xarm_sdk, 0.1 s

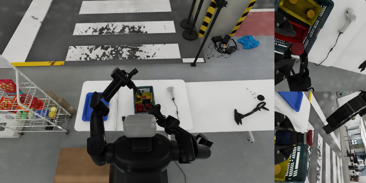R 479 -52 246, 84 46 -29, 43 -89 -17, 29. L 519 -17 332, -24 -59 -77, -82 -30 48, 56. Camera -107 9 1489, 49 0 -87, -4 -100 -2
right.set_servo_cartesian([478.5, -52.0, 245.9, -150.2, -70.3, -2.3])
right.set_gripper_position(261)
left.set_servo_cartesian([519.0, -17.2, 331.8, 147.9, -24.6, -55.5])
left.set_gripper_position(505)

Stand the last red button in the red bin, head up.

right.set_servo_cartesian([478.8, -52.2, 246.1, -150.0, -70.3, -2.4])
right.set_gripper_position(69)
left.set_servo_cartesian([509.0, -37.9, 315.4, 147.9, -24.0, -56.4])
left.set_gripper_position(511)
